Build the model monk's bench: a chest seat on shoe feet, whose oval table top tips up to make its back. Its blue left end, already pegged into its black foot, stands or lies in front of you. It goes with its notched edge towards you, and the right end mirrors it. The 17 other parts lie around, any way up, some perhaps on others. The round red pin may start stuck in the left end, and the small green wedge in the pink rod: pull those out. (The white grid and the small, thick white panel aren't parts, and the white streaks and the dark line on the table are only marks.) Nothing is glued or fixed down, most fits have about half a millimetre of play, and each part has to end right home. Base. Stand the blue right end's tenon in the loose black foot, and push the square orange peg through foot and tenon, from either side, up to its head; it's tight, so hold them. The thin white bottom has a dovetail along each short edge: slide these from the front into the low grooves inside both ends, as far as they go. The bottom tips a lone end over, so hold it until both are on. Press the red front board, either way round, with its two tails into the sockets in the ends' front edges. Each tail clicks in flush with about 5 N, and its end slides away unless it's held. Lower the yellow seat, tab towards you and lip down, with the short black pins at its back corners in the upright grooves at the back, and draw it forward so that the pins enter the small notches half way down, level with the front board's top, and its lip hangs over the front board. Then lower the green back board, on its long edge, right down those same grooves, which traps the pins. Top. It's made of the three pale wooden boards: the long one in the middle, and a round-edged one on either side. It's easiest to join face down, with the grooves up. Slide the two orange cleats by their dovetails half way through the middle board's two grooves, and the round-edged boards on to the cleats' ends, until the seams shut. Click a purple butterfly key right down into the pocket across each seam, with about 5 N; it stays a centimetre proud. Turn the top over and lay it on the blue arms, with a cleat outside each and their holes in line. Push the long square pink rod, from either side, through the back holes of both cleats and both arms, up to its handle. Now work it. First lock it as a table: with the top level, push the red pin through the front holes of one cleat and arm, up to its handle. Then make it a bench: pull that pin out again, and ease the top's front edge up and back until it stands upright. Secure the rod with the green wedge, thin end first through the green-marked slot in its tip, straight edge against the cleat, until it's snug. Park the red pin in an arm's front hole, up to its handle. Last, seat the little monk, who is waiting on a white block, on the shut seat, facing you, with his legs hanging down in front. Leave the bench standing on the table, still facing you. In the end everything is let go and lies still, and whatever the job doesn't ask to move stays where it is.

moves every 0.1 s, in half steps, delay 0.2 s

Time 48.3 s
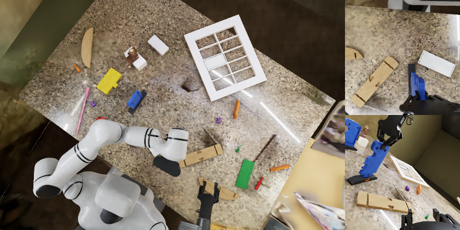C583 R546764214523529593582444497048e479721120 L507756257500600500413500549012e457682264

L500504500
L500504500
L500504500
L500508500
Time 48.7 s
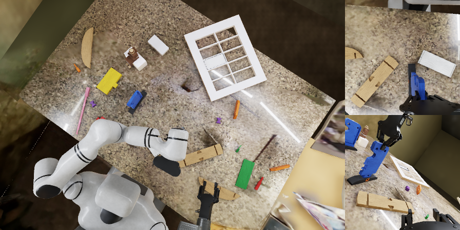C583 R546764214523529593582444497048e479721120 L507756257500600500413500549012e457683264

L500514500
L500510500
L499510499
L499512499
